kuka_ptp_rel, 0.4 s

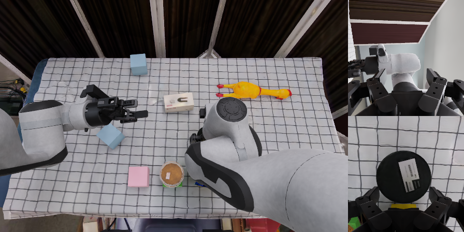R joints -7 3 19 -153 -4 156 -30, 411 -160 91, 0 -1 -100, 2 -100 1, 85. L joints 4 20 8 -134 -88 69 18, 460 73 301, 1 -97 26, 0 26 97, 69. Camera 223 -22 838, 37 -1 -93, 0 -100 1

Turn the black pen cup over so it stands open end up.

R: PTP_REL {A1 0.15, A2 1.47, A3 -0.49, A4 1.68, A5 -0.91, A6 -0.30, A7 0.42}
L: PTP_REL {A1 -0.04, A2 -0.31, A3 0.03, A4 -0.22, A5 0.03, A6 0.17, A7 -0.09}
L: GRIP(69.7)
